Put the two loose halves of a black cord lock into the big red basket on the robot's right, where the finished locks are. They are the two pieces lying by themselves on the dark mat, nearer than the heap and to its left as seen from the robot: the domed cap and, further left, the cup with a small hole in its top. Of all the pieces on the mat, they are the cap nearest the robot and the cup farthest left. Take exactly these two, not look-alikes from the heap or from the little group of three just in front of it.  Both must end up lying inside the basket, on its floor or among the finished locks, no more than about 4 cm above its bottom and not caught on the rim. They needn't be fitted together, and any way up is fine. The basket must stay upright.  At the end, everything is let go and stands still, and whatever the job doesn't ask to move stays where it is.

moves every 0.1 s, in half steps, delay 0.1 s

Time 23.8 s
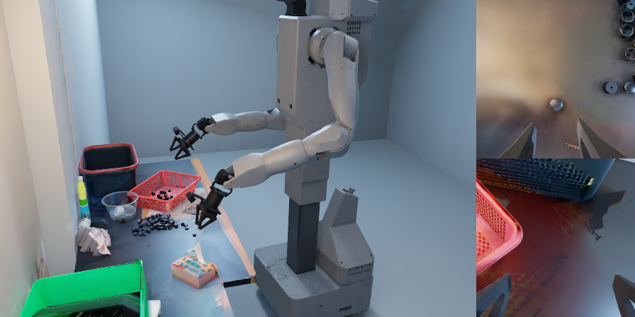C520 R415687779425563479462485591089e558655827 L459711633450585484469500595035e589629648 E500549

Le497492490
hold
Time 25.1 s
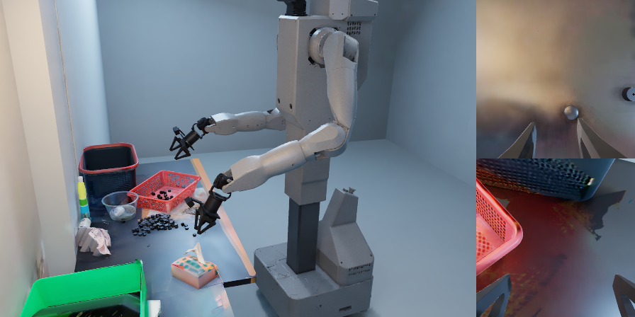C520 R415687779425563479462485591089e558655827 L458714629451585482468501595035e585629648 E500549

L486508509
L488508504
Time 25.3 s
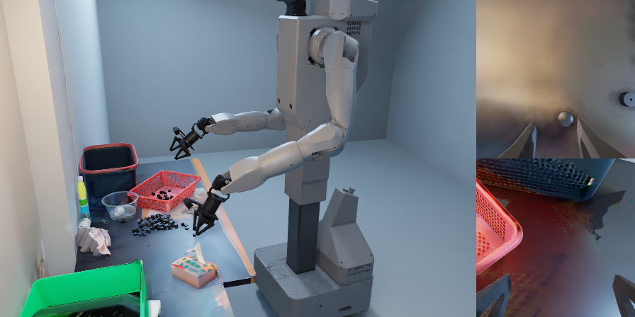C520 R415687779425563479462485591089e558655827 L456716631451585483469500595035e584629649 E500549

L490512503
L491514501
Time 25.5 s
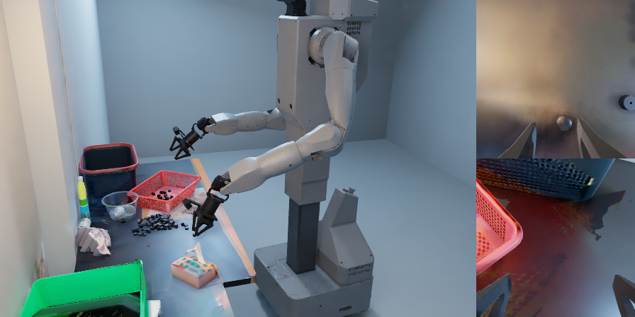C520 R415687779425563479462485591089e558655827 L455717630450585483468501595035e583629649 E500549

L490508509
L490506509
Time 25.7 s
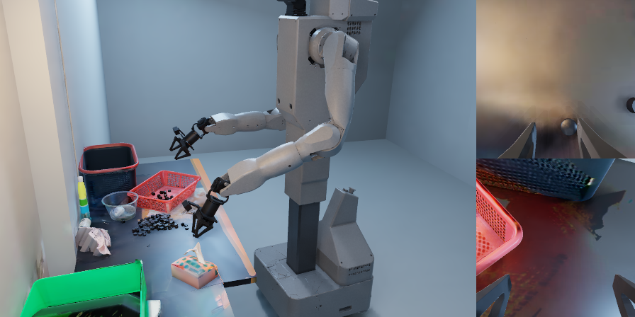C520 R415687779425563479462485591089e558655827 L455718630451585483468501595035e582630650 E500549

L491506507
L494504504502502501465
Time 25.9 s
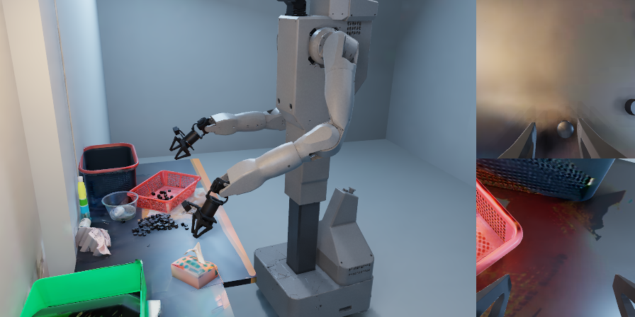C520 R415687779425563479462485591089e558655827 L455719630450585483468500595035e581630650 E500549

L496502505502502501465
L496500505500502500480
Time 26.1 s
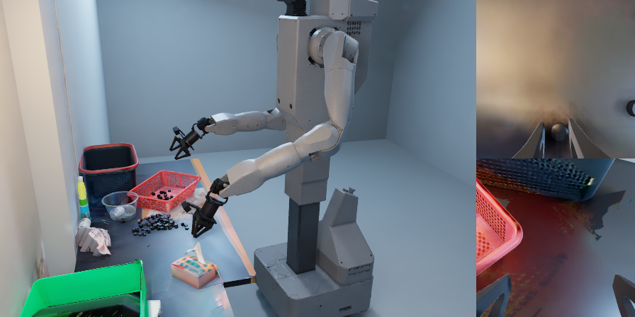C520 R415687779425563479462485591089e558655827 L455719630450585484469500595017e581630650 E500549

L496498505500502500488
L496498505500500500488
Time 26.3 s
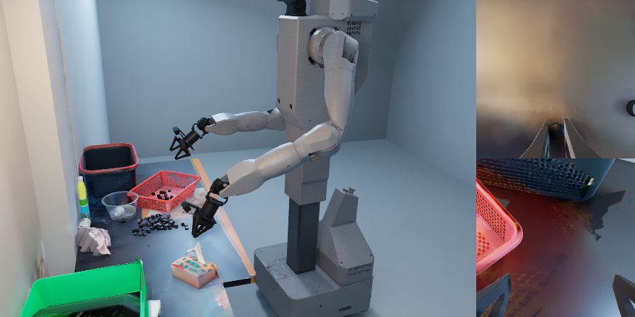C520 R415687779425563479462485591089e558655827 L454719630450585484469500595013e581630650 E500549

L496498505502500501488
L496500505
hold
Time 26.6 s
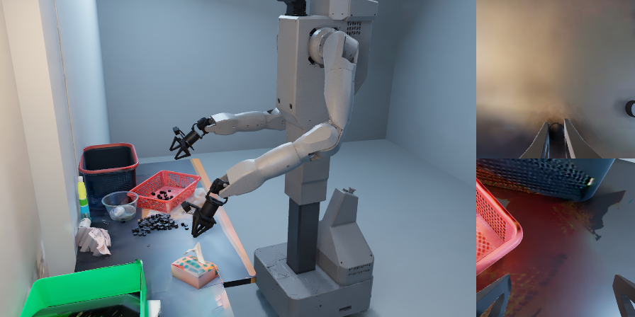C520 R415687779425563479462485591089e558655827 L454719630450585484469500595013e581630650 E500549

hold
hold
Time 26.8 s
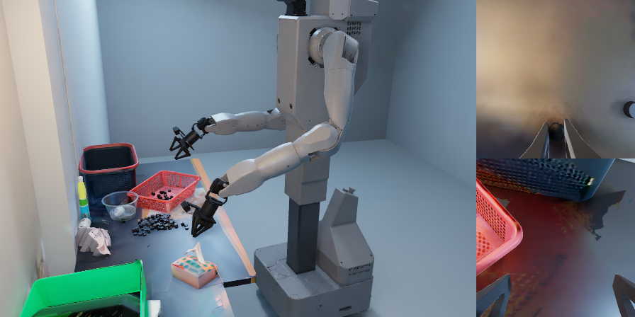C520 R415687779425563479462485591089e558655827 L454719630450585484469500595013e580630650 E500549

L499492502
L499486502
L499474504
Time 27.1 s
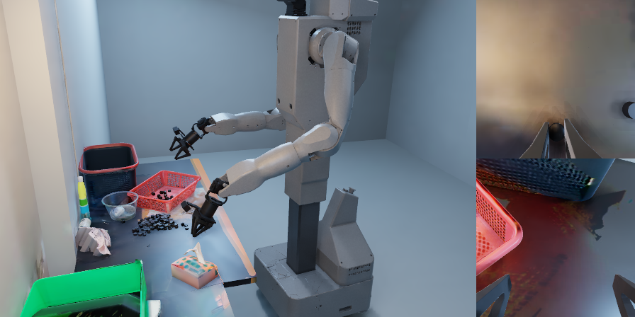C520 R415687779425563479462485591089e558655827 L454718631450585484470500595013e580630650 E500549

L500466506
L496458520
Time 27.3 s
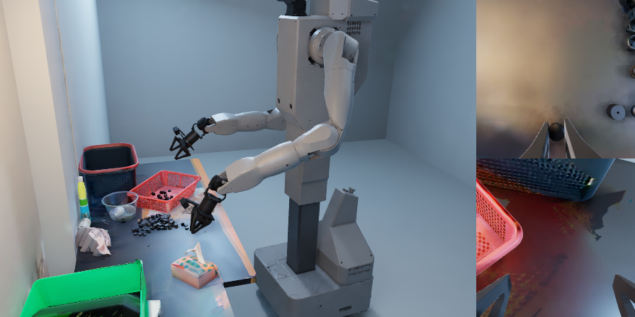C520 R415687779425563479462485591089e558655827 L452715633449585485470499595013e581630650 E500549

L493454534
L487466555498506499490
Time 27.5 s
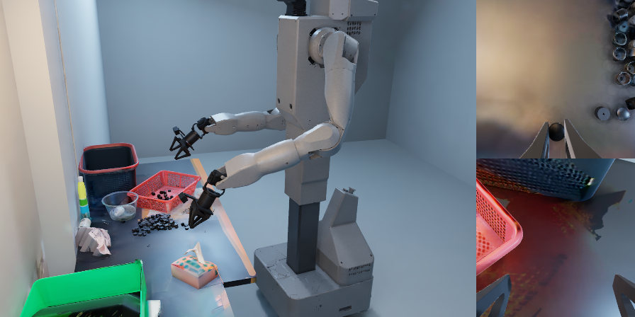C520 R415687779425563479462485591089e558655827 L451710634449585484469499595013e581629649 E500549

L482476566500510500490
L481480570501512498490
